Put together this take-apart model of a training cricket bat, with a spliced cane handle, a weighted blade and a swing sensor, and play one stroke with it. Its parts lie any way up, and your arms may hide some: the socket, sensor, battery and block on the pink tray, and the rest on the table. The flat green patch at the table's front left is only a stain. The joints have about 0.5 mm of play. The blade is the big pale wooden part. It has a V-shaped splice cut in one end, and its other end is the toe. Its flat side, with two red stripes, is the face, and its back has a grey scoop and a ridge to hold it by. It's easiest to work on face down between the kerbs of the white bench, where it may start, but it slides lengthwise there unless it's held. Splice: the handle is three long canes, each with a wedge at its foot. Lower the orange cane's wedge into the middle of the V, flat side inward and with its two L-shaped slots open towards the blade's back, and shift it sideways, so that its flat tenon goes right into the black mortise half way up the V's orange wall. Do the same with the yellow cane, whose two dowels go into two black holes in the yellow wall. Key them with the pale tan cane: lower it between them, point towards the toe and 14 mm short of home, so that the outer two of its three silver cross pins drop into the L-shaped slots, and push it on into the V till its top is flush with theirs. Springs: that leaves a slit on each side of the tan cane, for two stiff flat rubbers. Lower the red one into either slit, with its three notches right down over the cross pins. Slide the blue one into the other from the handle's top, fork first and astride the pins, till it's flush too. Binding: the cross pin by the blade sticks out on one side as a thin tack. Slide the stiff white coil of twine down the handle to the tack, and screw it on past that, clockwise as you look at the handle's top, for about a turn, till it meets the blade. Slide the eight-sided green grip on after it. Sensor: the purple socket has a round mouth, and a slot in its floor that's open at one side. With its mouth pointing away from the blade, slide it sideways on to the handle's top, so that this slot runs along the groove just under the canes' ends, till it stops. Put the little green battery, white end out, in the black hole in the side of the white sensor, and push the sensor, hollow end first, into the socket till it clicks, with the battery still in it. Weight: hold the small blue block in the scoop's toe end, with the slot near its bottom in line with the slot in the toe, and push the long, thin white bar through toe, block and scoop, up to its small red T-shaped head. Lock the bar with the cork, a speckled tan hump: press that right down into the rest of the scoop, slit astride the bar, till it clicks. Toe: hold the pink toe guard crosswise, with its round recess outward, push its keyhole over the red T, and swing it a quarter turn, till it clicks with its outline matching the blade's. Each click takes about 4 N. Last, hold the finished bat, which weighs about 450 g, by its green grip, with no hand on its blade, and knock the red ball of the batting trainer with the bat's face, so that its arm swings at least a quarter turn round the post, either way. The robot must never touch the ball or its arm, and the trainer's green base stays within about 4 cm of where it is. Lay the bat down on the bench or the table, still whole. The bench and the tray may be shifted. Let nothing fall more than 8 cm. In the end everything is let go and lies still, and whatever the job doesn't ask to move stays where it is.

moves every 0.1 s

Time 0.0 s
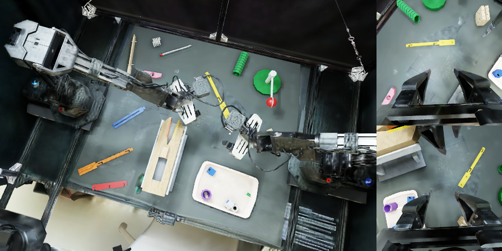C575 R533711298449580530553502585062 L509714324551584518535498406062

L491479495499500501500
L482459490499500503500
L475442484498500503500
L473437479497500502500
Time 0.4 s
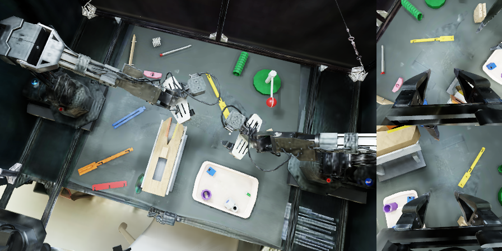C575 R533711298449580530553502585062 L502703322545588517536500407062

L468441477497499503495
L465443476497500503495
L461448474497500504494
L458452474497500505500
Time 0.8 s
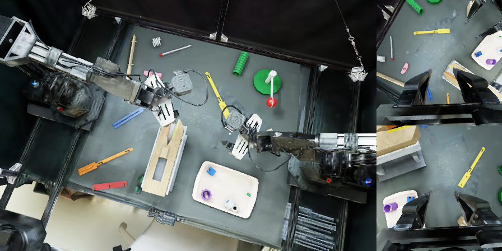C575 R533711298449580530553502585062 L488687314539591515537500407056

L461461476497500504495
L465469478497499504500
L468474480497499503500
L480482486497500502500
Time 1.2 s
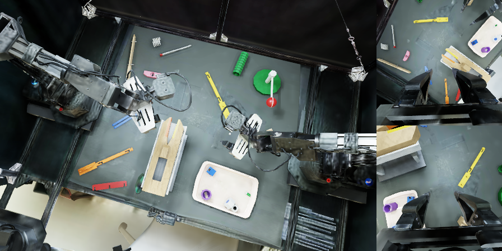C575 R533711298449580530553502585062 L475678307532594513537501407052

L479485486497500502500
L474487484498499503500
L467486478497500504500
L477489484
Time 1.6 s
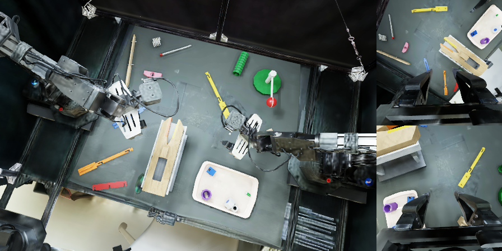C575 R533711298449580530553502585062 L465675301527596511537501407052

L477493485498500502494
L473497484498499503494
L466500479498499504500
L475502485498500504500
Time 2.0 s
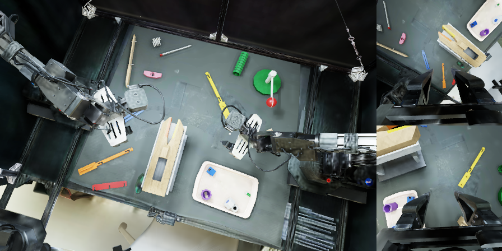C575 R533711298449580530553502585062 L454674295523597509537500407047

L475506486498500504500
L472511486498499504500
L466513482498500505500
L476509487499501504500
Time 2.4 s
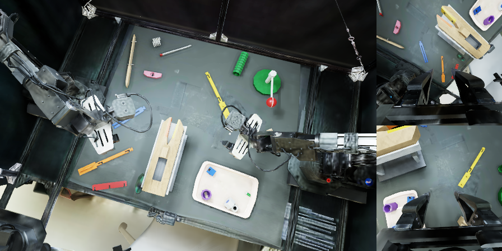C575 R533711298449580530553502585062 L446677290518598507539500408047

L477513488499500504500
L475518487499499504500
L470521483499500505500
L479514487499500503500
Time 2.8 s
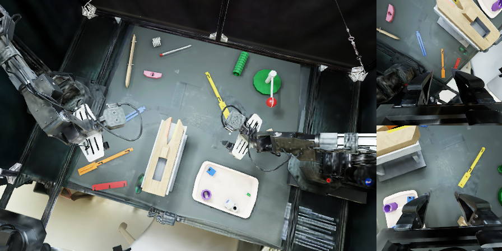C575 R533711298449580530553502585062 L437683286513599506539501408047

L480516488499500503500
L477522487499499504500
L473527485499500504500
L481519489499500503500
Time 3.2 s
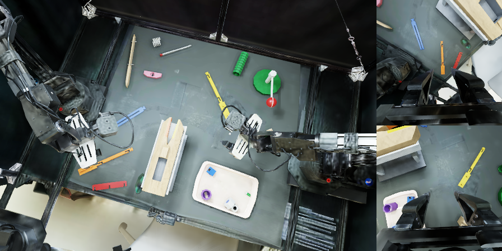C575 R533711298449580530553502585062 L429690282510599504540500408047

L482521490499500503500
L480527489499499504500
L475533487500500505500
L482523491500501503500
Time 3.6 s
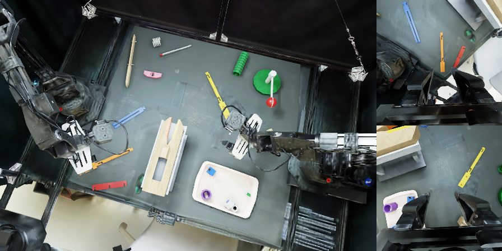C575 R533711298449580530553502585062 L422698278506600503540500408047

L483524491500500503500
L482530491500499503500
L481531490500500503500
L485526492
